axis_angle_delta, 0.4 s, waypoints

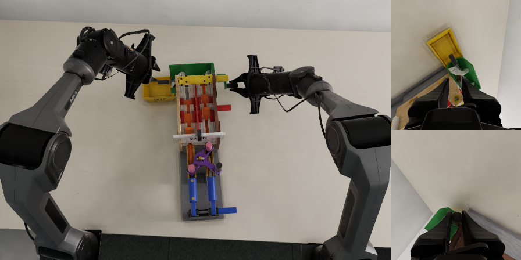R 465 -75 57, 32 68 -66, -86 -10 -51, 15. L 436 152 149, 28 -35 -89, 88 -29 39, 21. Camera -3 12 840, 38 3 -93, 5 -100 -1

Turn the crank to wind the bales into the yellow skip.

right position: 0.9 0.2 2.4; rotation: 0.81 -0.32 0.50 0.4; gripper: 1.4
left rotation: 0.16 0.98 0.13 0.1; gripper: 2.0
